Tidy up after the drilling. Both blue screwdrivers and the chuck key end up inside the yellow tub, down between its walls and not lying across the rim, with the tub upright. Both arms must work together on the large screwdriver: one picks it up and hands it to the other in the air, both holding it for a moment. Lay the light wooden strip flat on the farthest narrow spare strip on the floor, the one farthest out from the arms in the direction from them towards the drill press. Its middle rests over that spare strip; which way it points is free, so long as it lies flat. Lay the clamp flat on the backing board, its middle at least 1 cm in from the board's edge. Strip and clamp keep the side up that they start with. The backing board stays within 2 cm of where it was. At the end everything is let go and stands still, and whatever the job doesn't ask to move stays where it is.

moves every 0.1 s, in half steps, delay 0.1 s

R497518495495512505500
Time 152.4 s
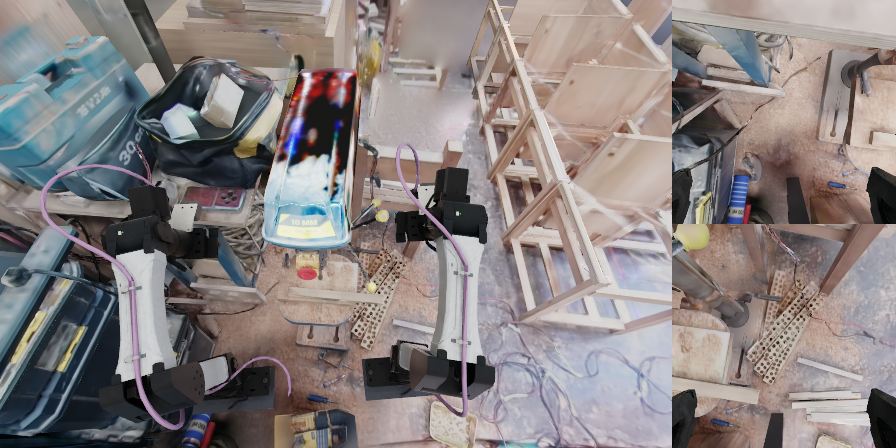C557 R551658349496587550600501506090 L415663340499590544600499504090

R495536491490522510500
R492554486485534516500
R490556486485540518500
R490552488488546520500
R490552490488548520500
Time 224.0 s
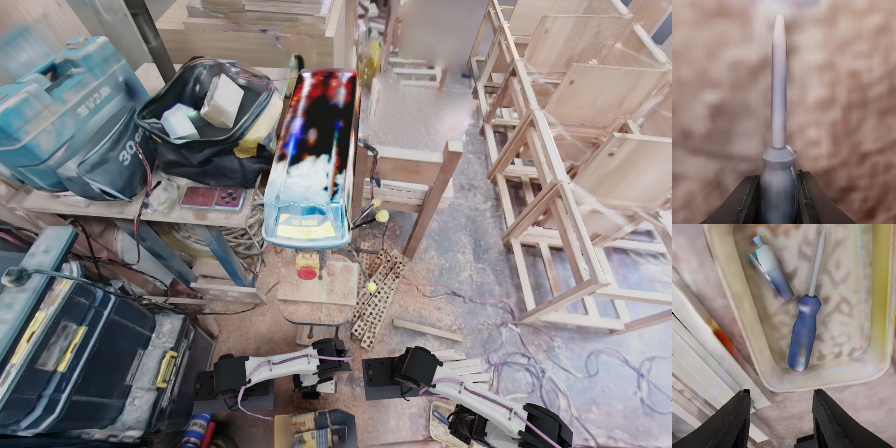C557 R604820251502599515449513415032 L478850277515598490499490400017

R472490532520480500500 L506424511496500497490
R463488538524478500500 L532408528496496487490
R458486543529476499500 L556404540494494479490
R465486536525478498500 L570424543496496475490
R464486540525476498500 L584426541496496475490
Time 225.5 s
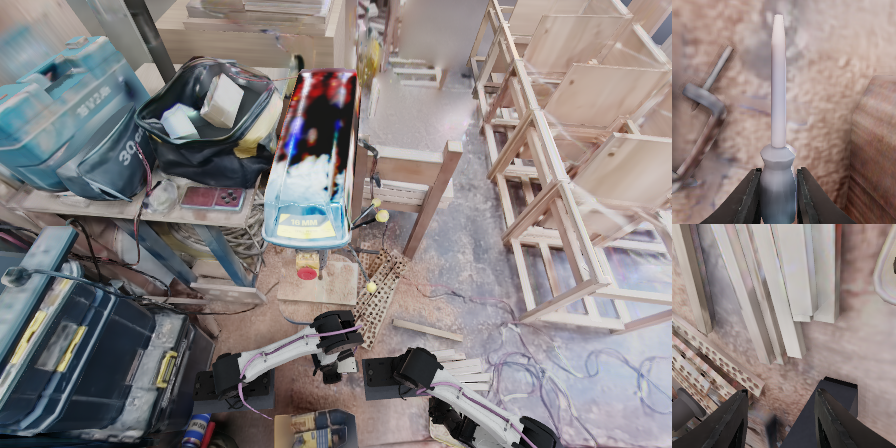C557 R584814272489581557489556418037 L503821287523596483513479403017

R455472549533478498500 L607460527489490502490
R457472545531480499500 L603462528486492508490
R460474544529482499500 L599462528486494512490
R460472544529482499505 L593460527483496513490
R460472544529482499505 L583464525483496513490
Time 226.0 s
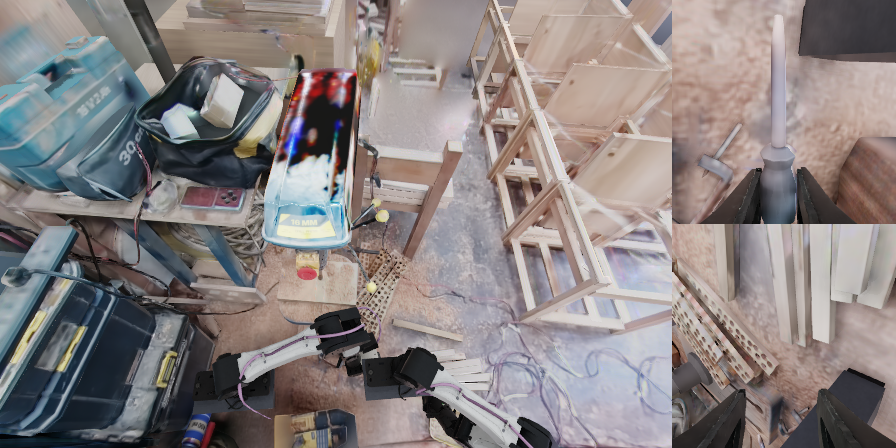C557 R578812278483573566500567426039 L525818293522595479517475405017

R457470545533480500500 L568472518479494513490
R453468548535478500500 L553486511478492512490
R448466554536476500500 L540494505472490509490
R443462559538474501500 L544496506471488503490
R444466561536476500500 L549490511472486495490
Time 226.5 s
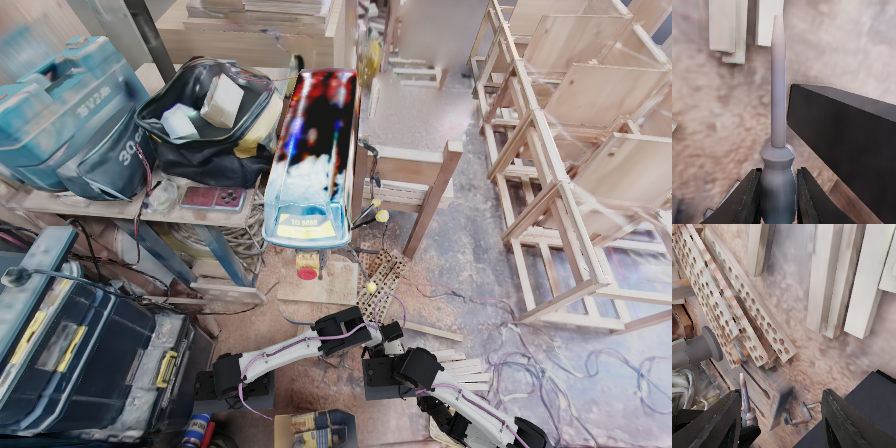C557 R571810285476563574510577438042 L543815296522593470519466408017

R448468562534476502500 L556486514475484490490
R459478558528484503500 L552482513478486488490
R468486553522490502500 L551482511482488489490
R474496552516496503500 L533484510485490491490
R477502549510500502500 L519486509489494494490
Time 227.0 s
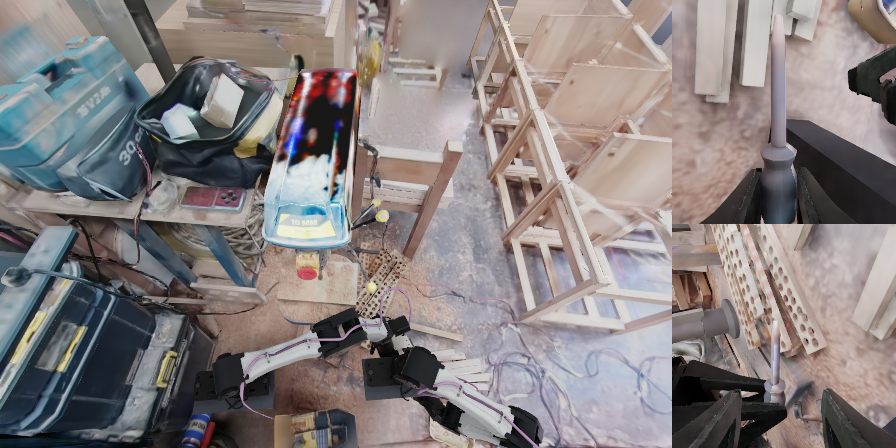C557 R564809294467553578516585450042 L553814297529588463523456413017

R485504538506500501500 L508486510492496497490
R490504533504504501500 L510488514495496495490
R493502529504504503500 L511486516497496493490
R488500530505504505500 L513486517497496493490
R485496530505504507500 L511488516499496494490
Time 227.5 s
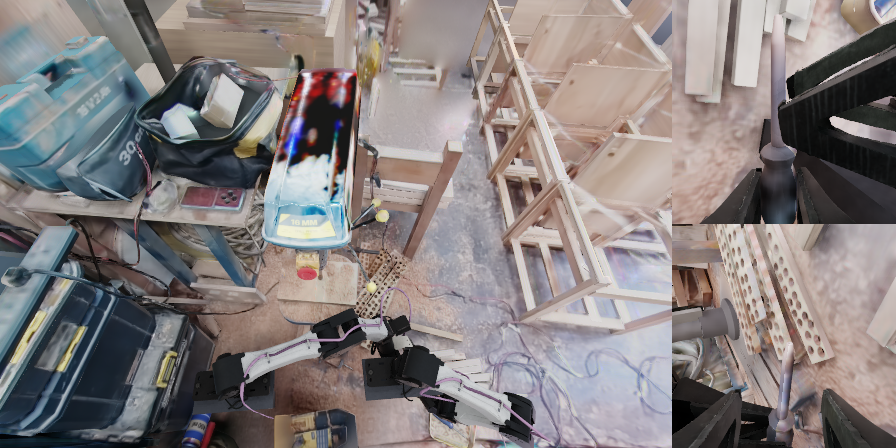C557 R562813300467553578519585451042 L552814297529587460525453416017

R488494522505504507500 L510490510
R493494519503504505500 L511490506
R493494519503504505500 L512490502
R488496522505504505500 L510492500
R484494522505504507500 L508492501
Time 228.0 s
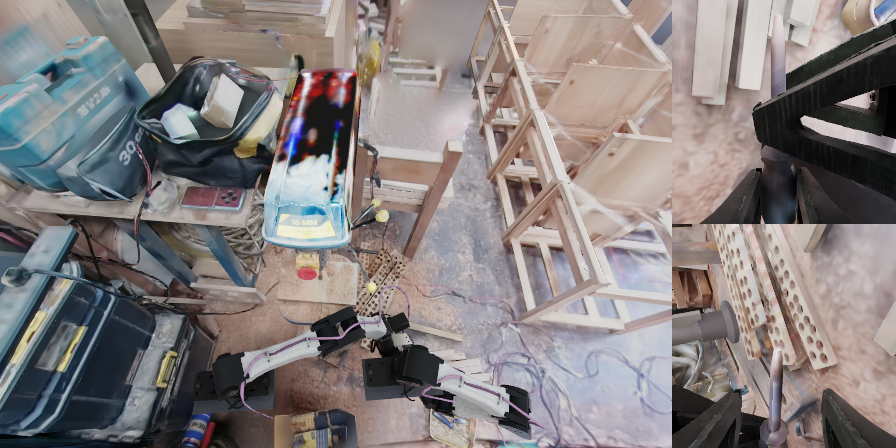C557 R561814303468553579518585451042 L553814298530586460526452416017

R487490516505504507500 L506492499
R492490511503502505500 L506494499
R497488508 L504494499
R495488507 L506492501
R492486509503502505500 L506492503
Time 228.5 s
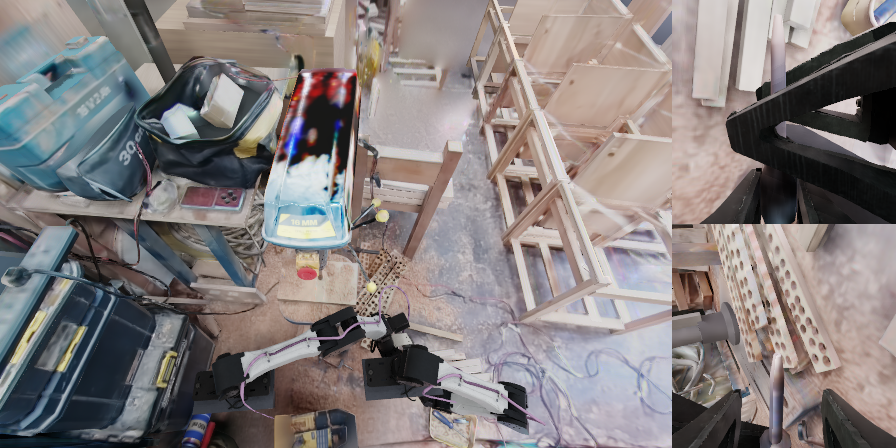C557 R561815304468552579517585451042 L553814298531586460525452416017

R493486507503502505500 L504492503
R495488505 L504492503
R498494502 L506492503
R500496500 L508492503
L508492503
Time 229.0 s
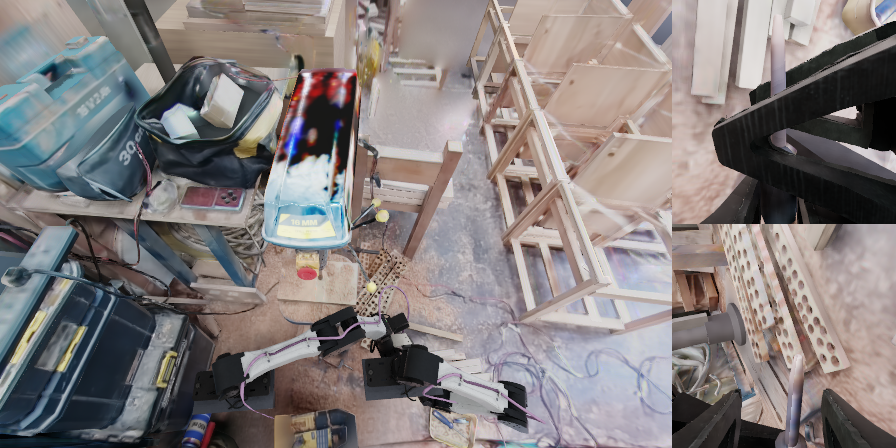C557 R560814304468551580516586452042 L552814298530586460526452416017

L508492503
L508492503
L508494503
L506496503
L506498503
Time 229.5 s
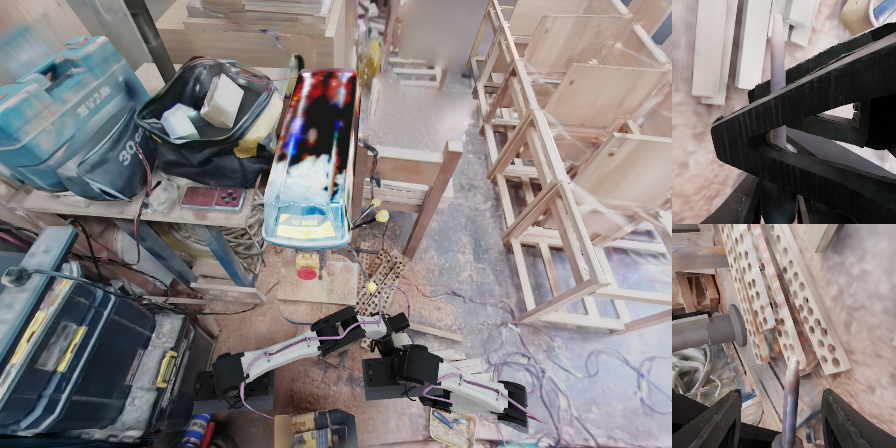C557 R560813304469550580515586452042 L553813298530586460526452416017

L506498503
L504498503
L504498503
L504498503
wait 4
R498500500500498500460
R498500500500498500460
R500500500500500498480
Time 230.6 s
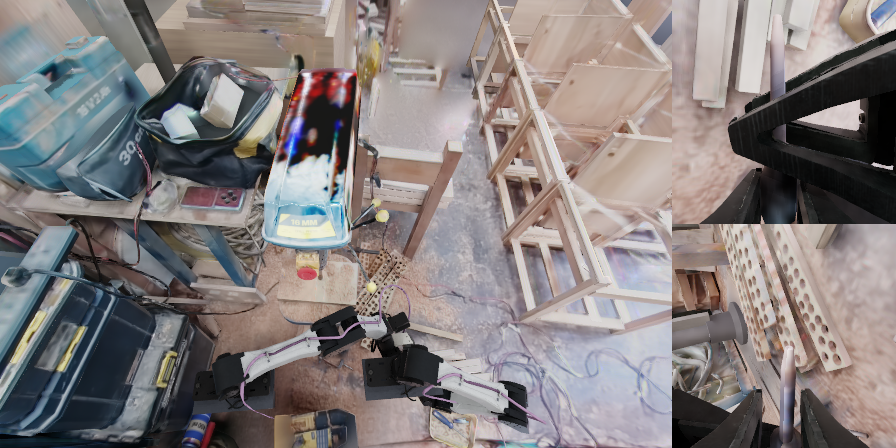C557 R561813304468551580516586451006 L553813299531586460526452416017

R496498501502498500494 L498504500
R496498501502498500494
R496498501502498500494
R496498501
R496498501
R496498501
R496498501
R496498501
R496500501
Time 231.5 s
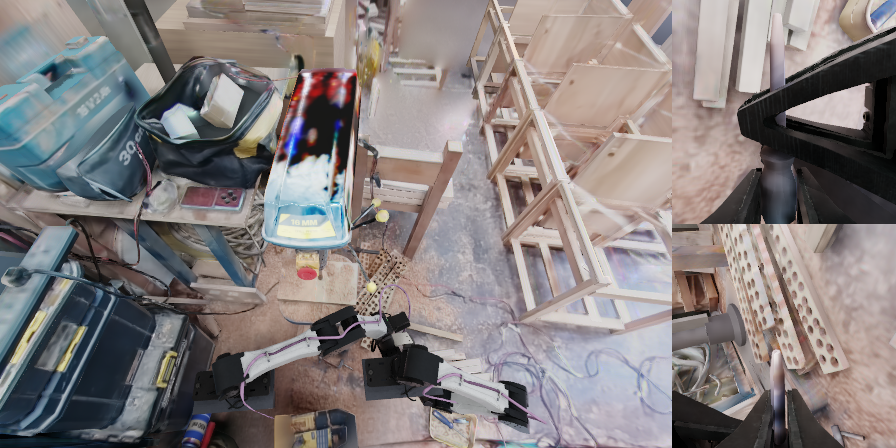C557 R561813304468551580516586452006 L553813298531586460526452416017

R496500501
R496500501
R496500501
R496500501
R496500501
R496500501
R496500501
R496500501 L498502500500502500520
R496500501 L500502500500502500520
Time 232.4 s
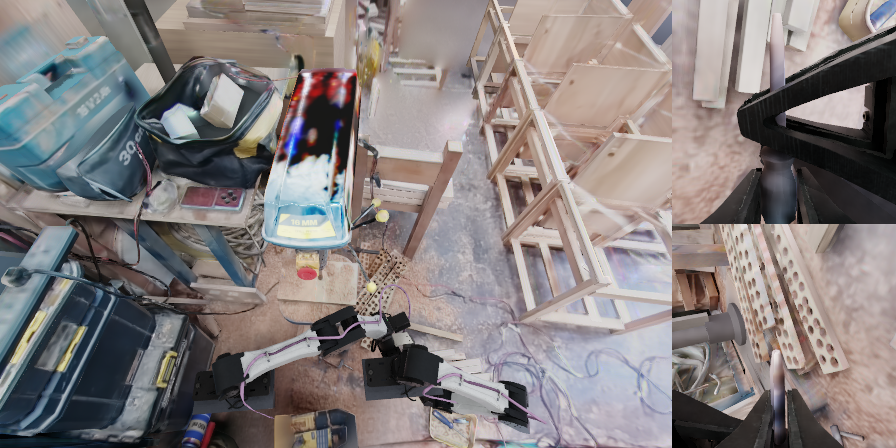C557 R561813304468551580517586452006 L553813298531586460526452416019

L498502500500502500517
L499502496
L499502496
hold
L505490505
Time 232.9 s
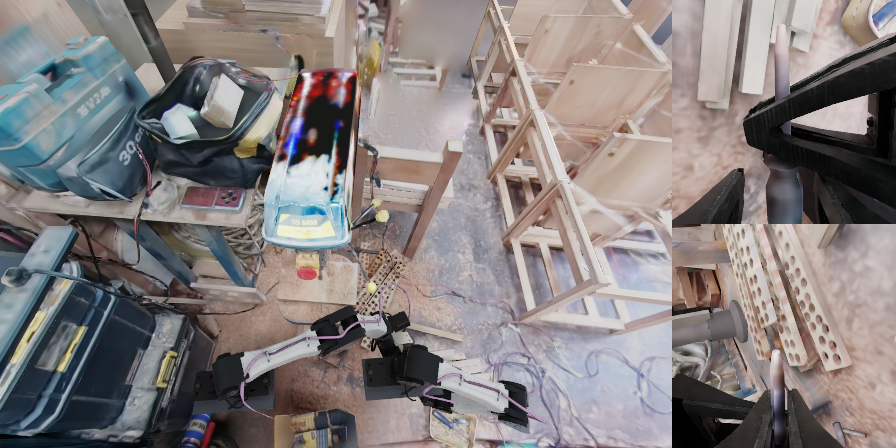C557 R560813304467550580516587452006 L553813299531587461525453416035

L512480512
L502460521
R502502498 L492446523500502500500
R503500496 L474432520508506503500
R513496494 L464416522517508507500
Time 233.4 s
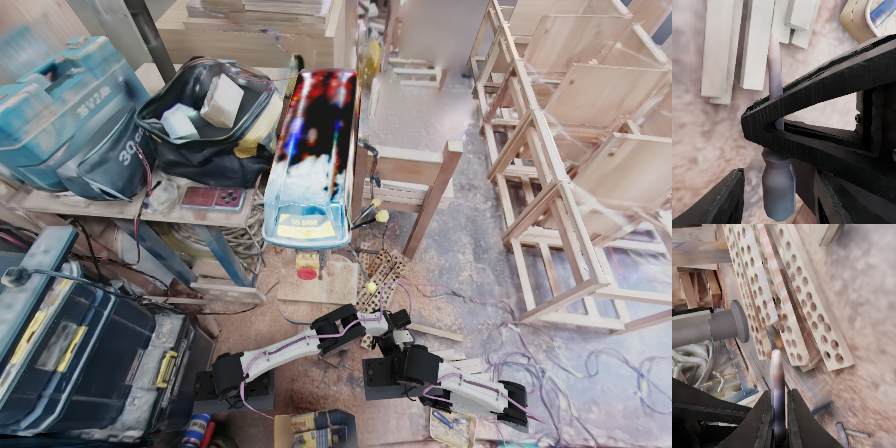C557 R558813305466549580515587453006 L552808300528587460525453415035

R528490489 L447442511529514509500
R537484484 L432480496539516511500
R553486475493508495495 L413522485539516509500
R573490464487510492495 L401546476539516507500
R585498454480516488495 L405546477535514500500
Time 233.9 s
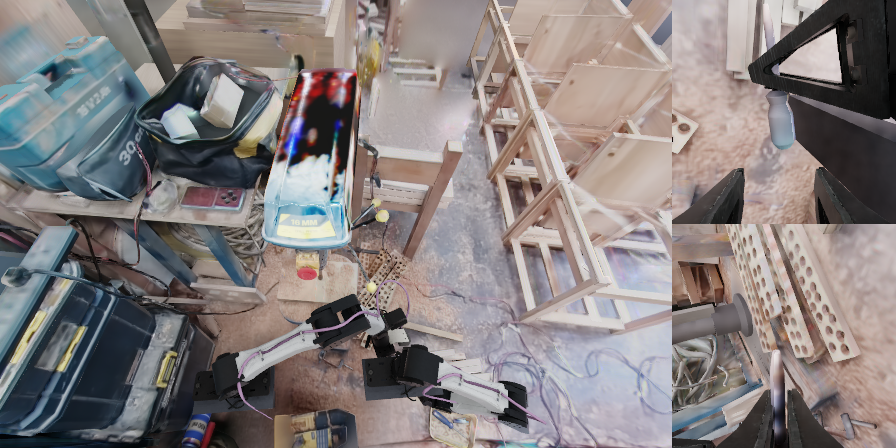C557 R560811303465551579512586450006 L537804298522594475517471406035

R588506451473518489495 L417532489534512490500
R583512446472518489495 L433514500534508480500
R581518443470518488495 L444506504535508476500
R586522430464520487495 L449506503533508475500
R590522418460522485495 L449510501532510477500
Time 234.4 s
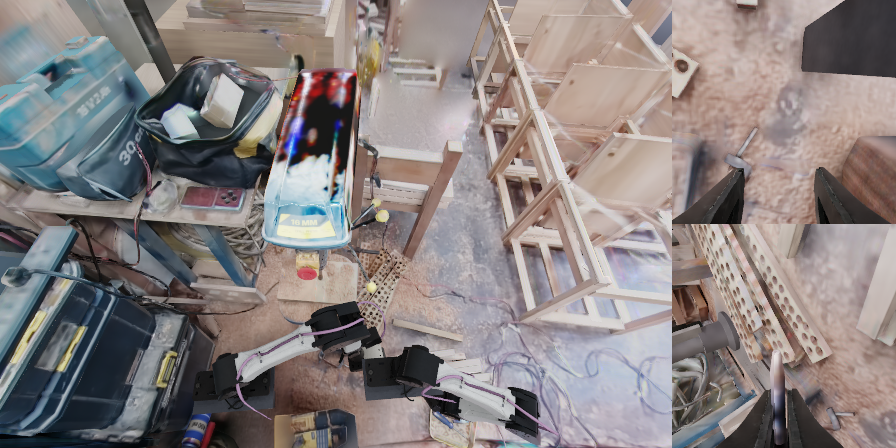C557 R567812296470561574507578438006 L521809295527595487510484402035

R596524407456524484495 L451514503531512485500
R599526400452526483495 L450522507528514493500
R598526396450526483495 L444534508524516500500
R598524394450526483495 L424546505521516510500
R599522390448526483495 L409554500517516519496
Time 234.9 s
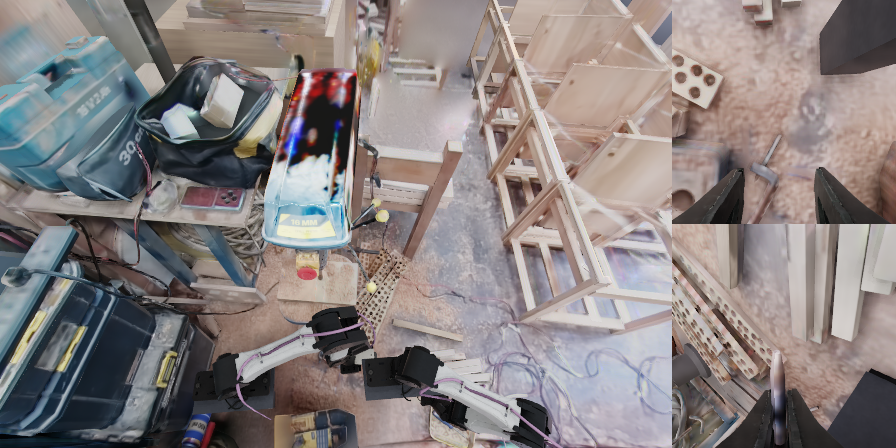C557 R577816282480579558498559419006 L517811296537593499499499400035

R601522388448526483495 L403554499516518523500
R606518387446526482495 L406552502516518523500
R610518386447528480495 L406552505516518523500
R612514382445530480495 L403554507516516525500
R617512379443530478495 L404554505516516525500
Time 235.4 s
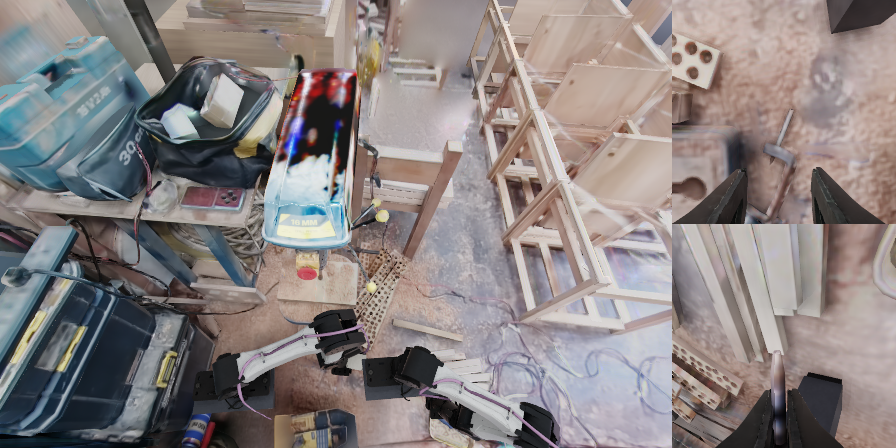C557 R584820270485591539489538408006 L509817297532595503487508401032

R605506399455522478495 L418542502510510522500
R612504396454522475495 L420542502510512522500
R617502391452524475495 L420546504512512522500
R622500384448526474495 L414558505514514523500
R611496402458520474495 L417550499510510522500
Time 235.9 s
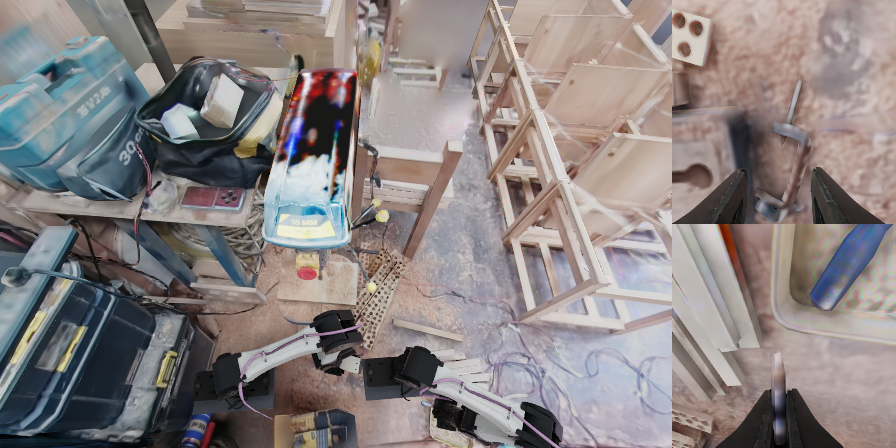C557 R591823258488598519477516404006 L504824299528596508478515404032

R608492409460518475495 L415550497508508522500
R600488420466516474495 L427538497507506519500
R597488422466516476495 L433544498507506518500
R595486425468514476495 L432546496507506518500
R597486426468512474495 L428548493507504519500
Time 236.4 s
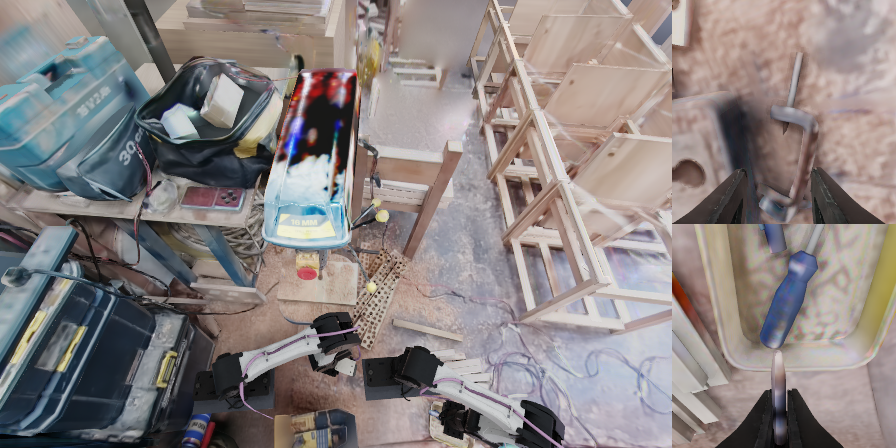C557 R597825250491599503470500405006 L500831301526596512471520406032

R592486431470512474495 L426544491507502519500
R584486438474510475495 L431538490505500519500
R579486443478508478495 L435534490505500517500
R579486445480508478495 L437532489503500517500
R577486447480508478495 L437532487503500517500
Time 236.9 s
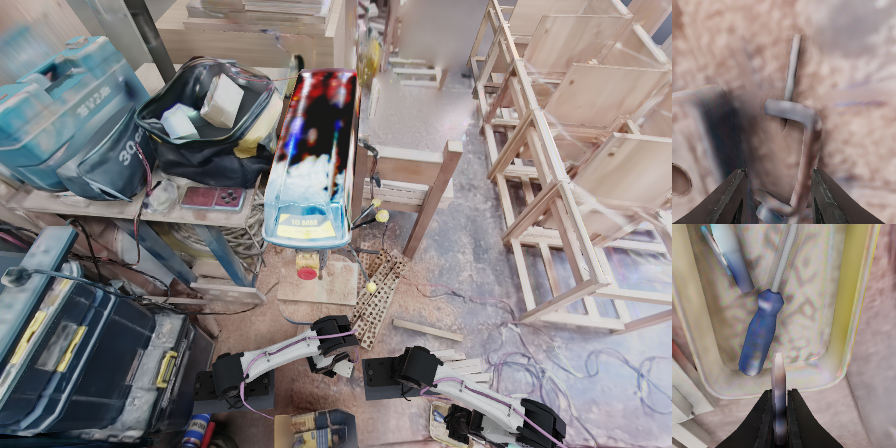C557 R601825245492600495467493406006 L499835301525596515469523408032

R572486450480508478495 L436534484503500519500
R567486455483506479495 L436528484503500519500
R564486461485504479495 L436522484501500518500
R564488461485504479495 L436518482499500518500
R564488463487504479495 L438518481499500518500
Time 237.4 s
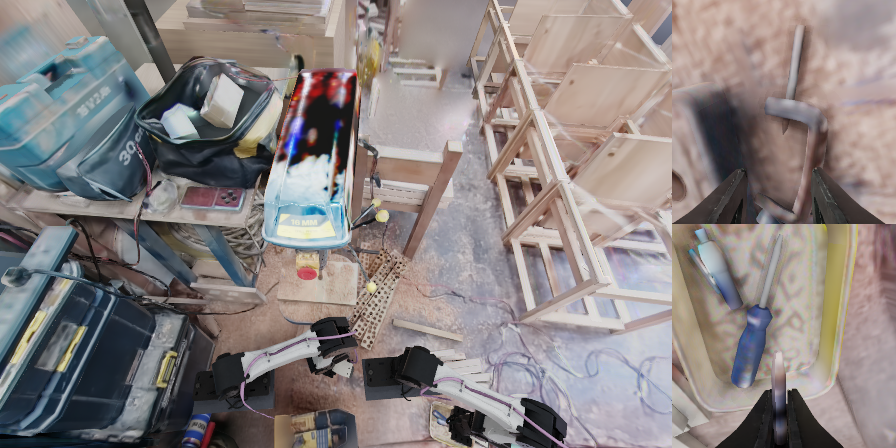C557 R602825244492599493465491407006 L498837302525595516468524408032

R564488463487502479495 L438518481499498518500
R561488464487502479495 L438518481499498518500
R554488469489502480495 L442516482497498516500
R543488475491502484495 L458510486498498512500
R534488482494502489495 L475504493499498508500
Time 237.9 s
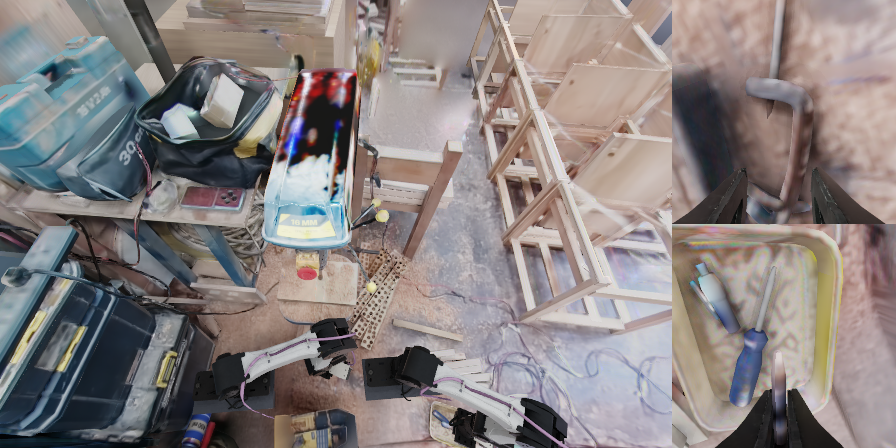C557 R607825241498599489464489407006 L492839300519597516467522408032

R525488486495502493495 L492500499
R518490489
R514492492 L504498501
R507496497 L506498501
L506498501
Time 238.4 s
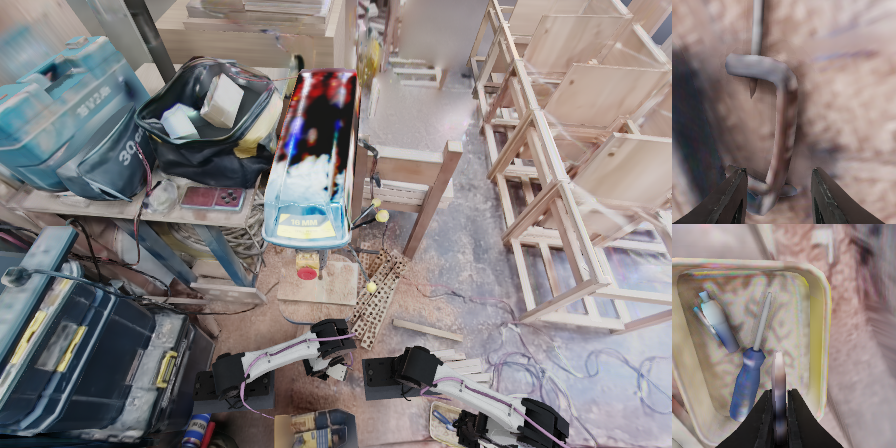C557 R610824240501599487463488408006 L490839300517597516467521408032

R496500501 L504498501
R495500503 L504498501
R495500503 L504498501
R495500503 L504498501
R498500502 L504498501
R498500502 L504498501
L504498501
R500510500502498498495 L506504503502504498500
R502520498 L505508505502508500500
R502542498 L507522507504512501500
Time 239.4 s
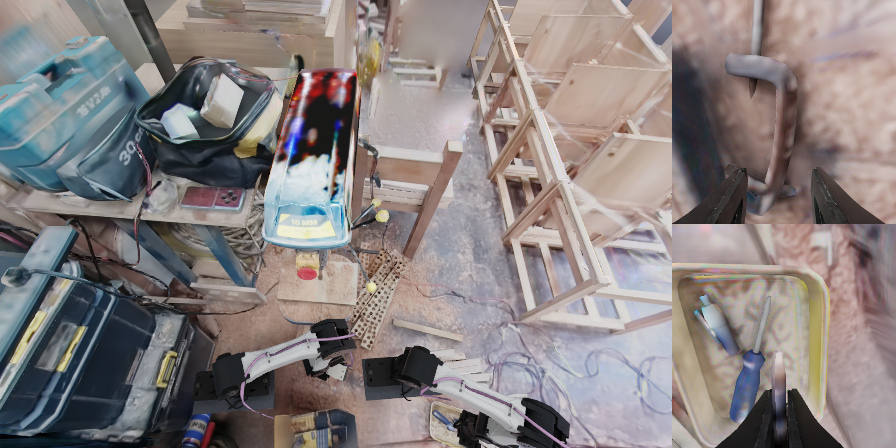C557 R612824239502599486463488408006 L491839300518597517467522408032

R498562500506496499495 L505532509504514503500
R478562510508496503495 L495530505503512505500
R460566521509496508495 L480532500501508506500
R457562523508498510495 L478530498499506506500
R469562517507498505495 L476532498499504506500
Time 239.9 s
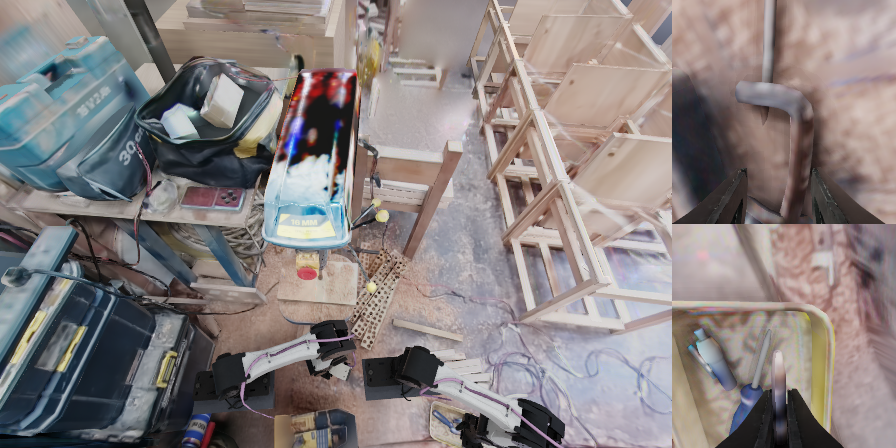C557 R614831237504599486463488408006 L494843301520596517463524410032

R471552517507498505495 L482526501499504506500
R469546517507498505495 L485522503
R469544517509498508495 L487520504
R469544517507498505495 L485520503
R466544518509498508495 L480520500
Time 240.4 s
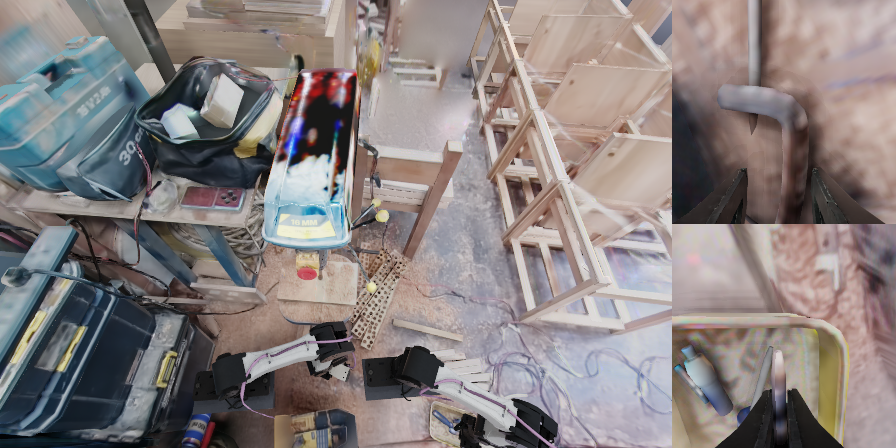C557 R616836237505599485463488408006 L494846301520597517462524411032

R462538522509498508495 L478518500
R464538520509498508495 L479518502
R466538518507498505495 L483518503
R466536518507498505495 L485516503
R464532520507498505495 L484512501
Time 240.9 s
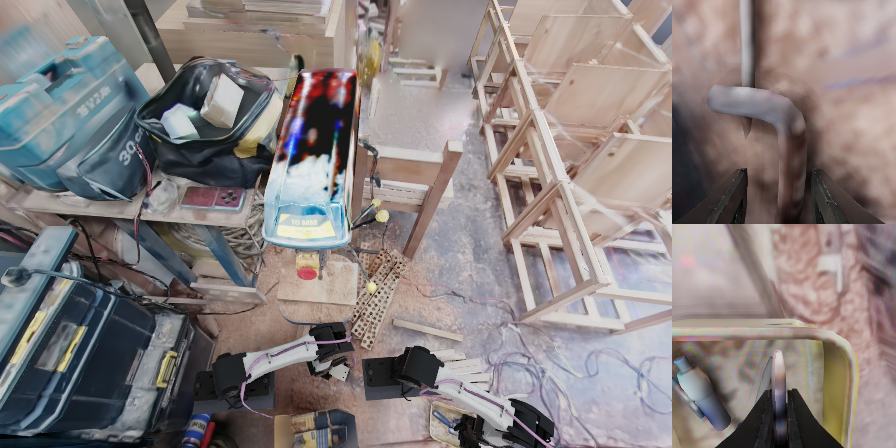C557 R615839237505599485463488408006 L494848302519597517462524411032

R462528520509498508495 L482510501
R466526518509498508495 L480510500
R466526518507498505495 L480510500
R464526520507498505495 L482510501
R464524520507498505495 L490506500
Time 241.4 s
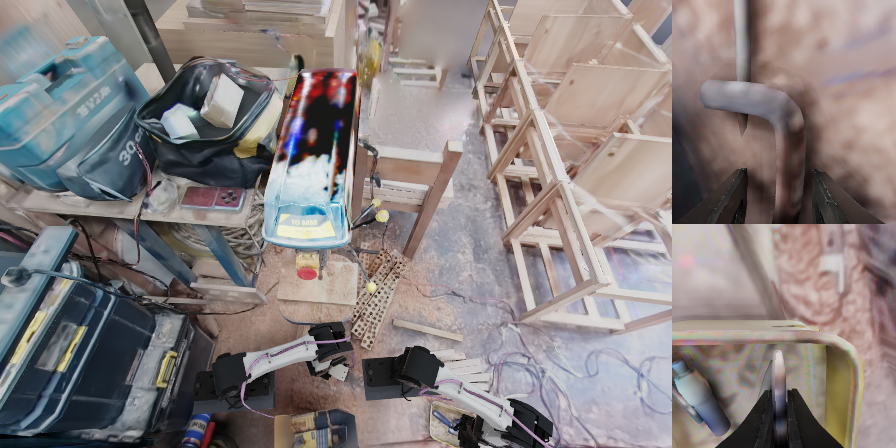C557 R613841238503599487464489407006 L492849301518597517461523411032

R476516512505498505495
R493504503
R507498497
R511496496
R509496495
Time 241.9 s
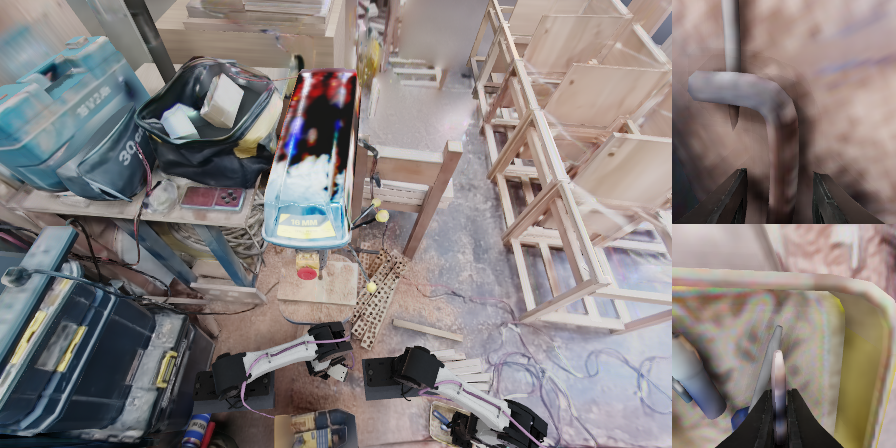C557 R610842240501599489465490407006 L492849301518597517460523411032

R507496495
R507496497
R507496497
R507496497
R507496497
R507496497
R507496497500500498514 L500500502500500500468
R505496497500500498514 L500500502500500500468
R504498499500500498512 L502500502500498500488
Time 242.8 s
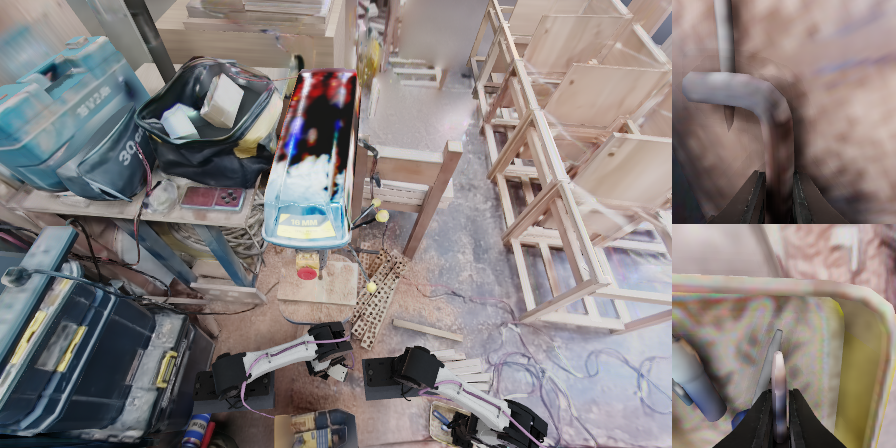C557 R610842240502599489465490407019 L492849302517597517460522411014

R505496497 L502500500500498498488
R505498497 L502500500500498498488
R505498497
R504498499
R505496497
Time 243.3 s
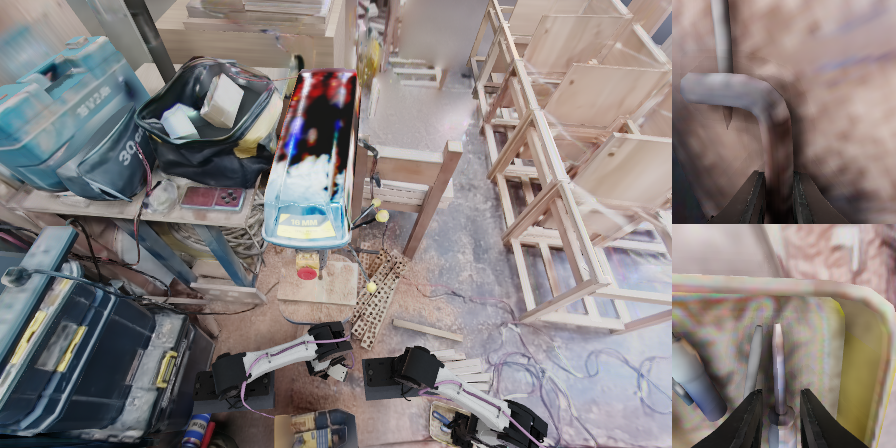C557 R610842239502599489465491407019 L492849302517597517460522411014

R505496497
R502498498
hold
R496500501
R495502503
R495502503
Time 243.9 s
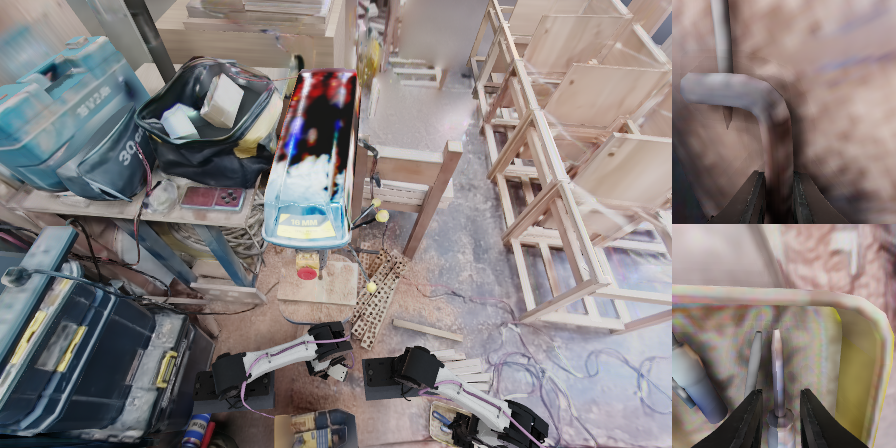C557 R611842239502599489465491407019 L492849302517597517461523411014

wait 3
R500498500 L515488507
R502496498 L526476513
R509492495 L526452513
R516486491 L528426513
R520482489 L532400514500502498490
R521480487 L547386519503502494490
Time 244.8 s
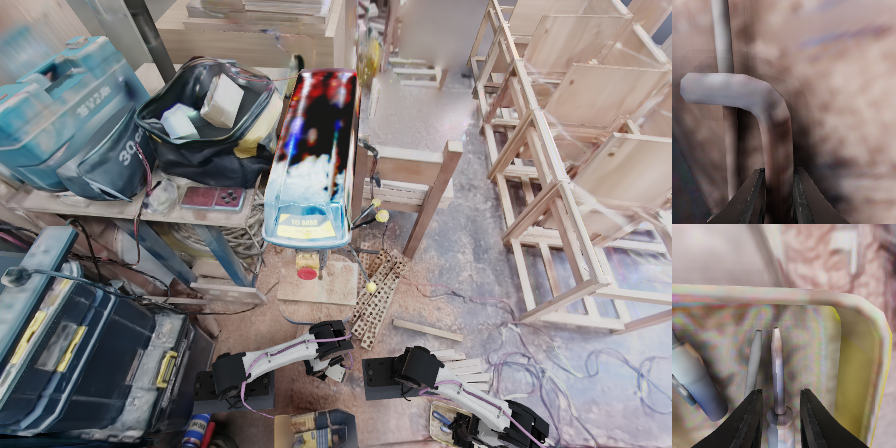C557 R612840238503599489465491407019 L487842300512598515460518410014

R516484491 L559402523504502491490
R507484495 L554404518504504491490
R500484500 L537404507503504492490
R496484501 L521398498
R500482500 L516396493502504498490
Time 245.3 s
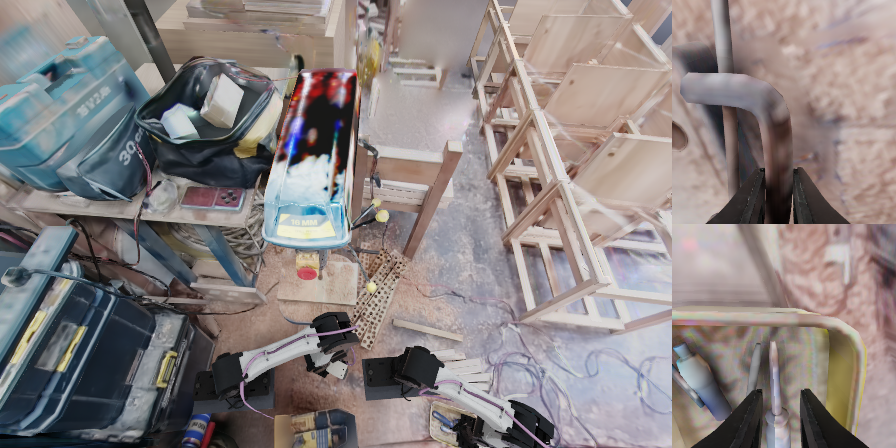C557 R613838238502599489465491407019 L488825300512598515460518410014

R503482496 L522396492505504497490
R505480497 L528392491507506495490
R505484495 L533416496507504493490
R505484497 L529416497507504495490
R505484497 L523412496507504497490
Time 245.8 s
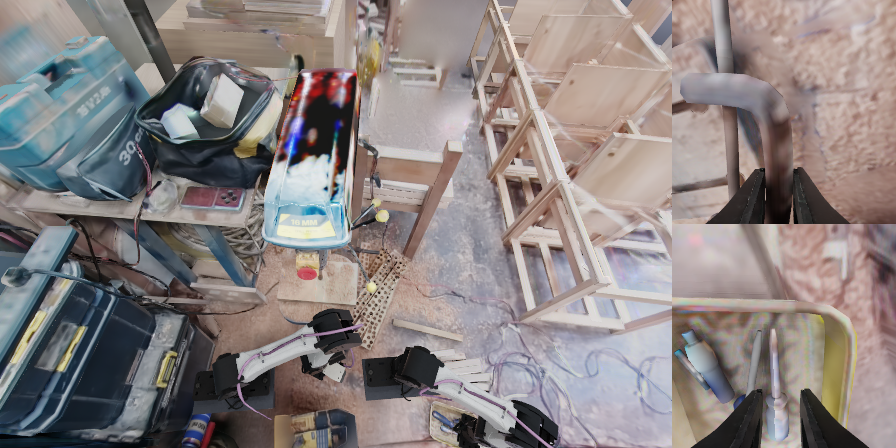C557 R613835238502599489465491407019 L488812297512598515458519411014

R503482496 L514396490506504499490
R505484495 L515418495506504499490
R507484495 L515420497506504499490
R507482495 L509416495506504501490
R505480497 L500398490506504503490
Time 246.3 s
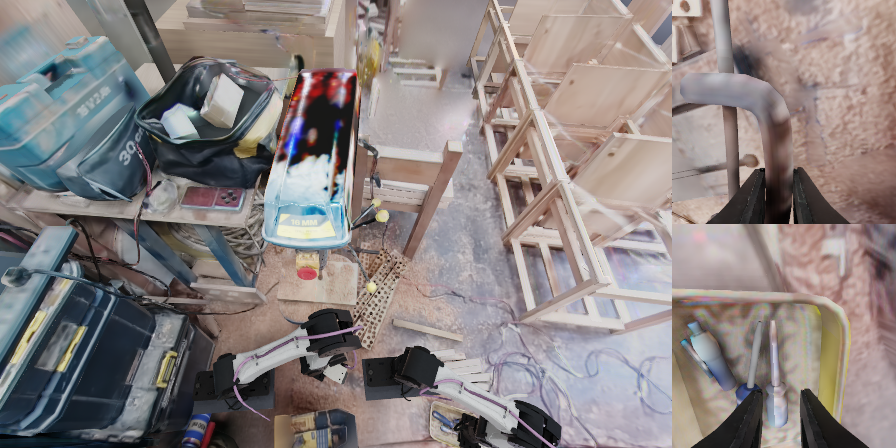C557 R612832238501599490465491407019 L488796294512598516456520412014

R505484497 L505418493506504501490
R507484495 L507420495504504501490
R507484495 L497418495
R505480497 L495400495504506503490
R509484495 L495420495504506503490
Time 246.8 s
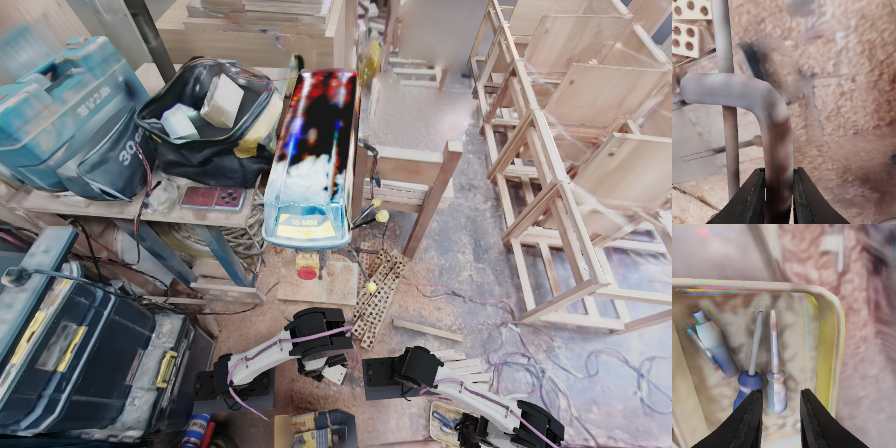C557 R612829239500600490465491407019 L488780293513598517456521413014

R509484495 L495422495502506502490
R509482495 L489420494502508502490
R505480497 L483404491502508502490
R507484495 L489424492502508502490
R507484495496502497508 L493424495502510500490
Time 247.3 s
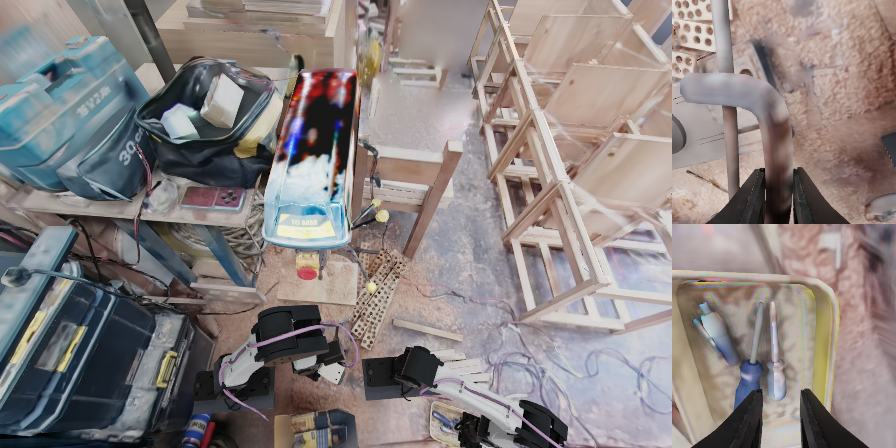C557 R611826239501599490465491407021 L488766293516597517456522413014

R505482497498502498508 L481422493499512504490
R500480500 L473408491499512504490
R504484499 L481426495500512502490
R505484497 L478430498500512502490
R502484498 L465430502499512506490
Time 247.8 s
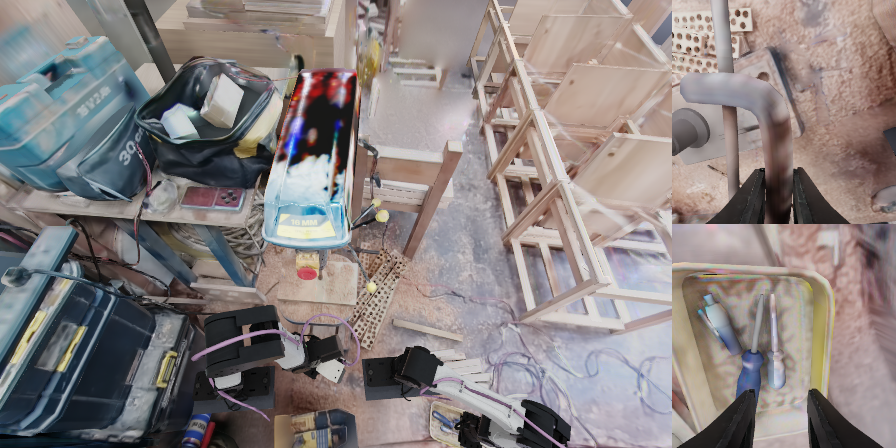C557 R610824239500600490465491407027 L487753292519597517453524415014

R500482500 L462424507499512504490
R502480500496500497507 L466416518502514500490
R502480498496500497507 L461420526500516498490
R502480498497500495508 L451430536500518500490
R502480498 L450436542502520498490
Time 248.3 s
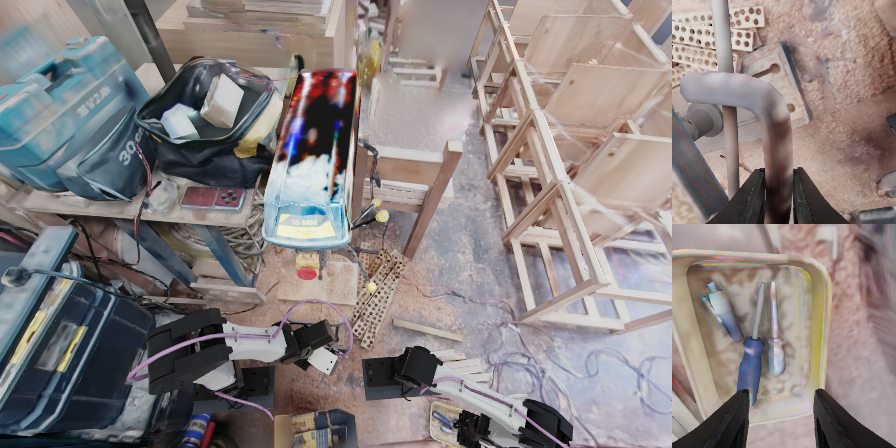C557 R608820240500600490465491407036 L481739299522596518453527416014

R502480498498502498505 L453446545503524496490
R504480499 L458450543503526492490
R504480499498502498506 L463450548504528491490
R500480500 L472448552504530487490
R498482502498500498506 L482448558504530487490
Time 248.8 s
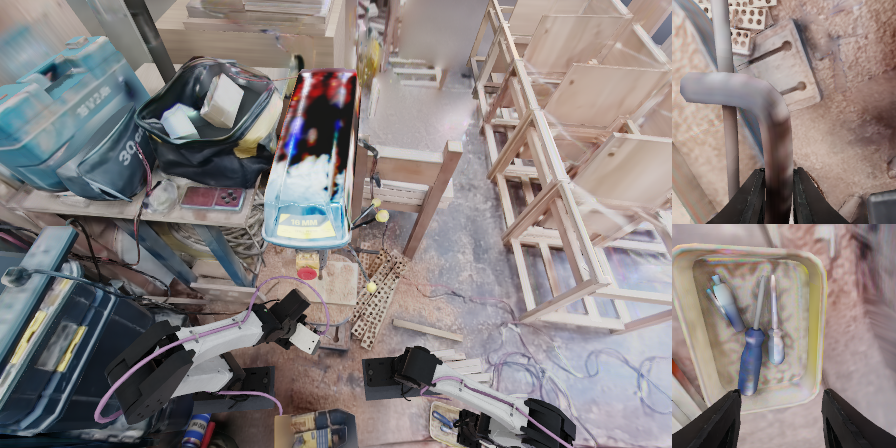C557 R607817241500600490465491407045 L469733310523596517452527416014

R497482504 L490444565507532485490
R500482502 L496446570507532485490
R502482500 L496452570505530485490
R504482499 L500458571504530489490
R504482501 L503462572502530488490
